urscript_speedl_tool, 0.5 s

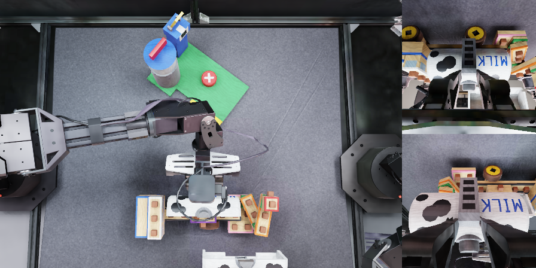R 87 634 -217, 0 81 58, -100 0 1, 26. L 6 712 -55, -1 71 -71, 100 1 -1, 26. Camera 844, 0 99 12, 100 0 0

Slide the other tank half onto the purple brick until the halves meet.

speedl(in_tool([0.013, 0.091, 0.048, 0.00, 0.00, 0.00]), a=5) # right
rq_move(255) # right
speedl(in_tool([0.001, 0.001, 0.000, 0.00, 0.00, 0.00]), a=5) # left
rq_move(255) # left
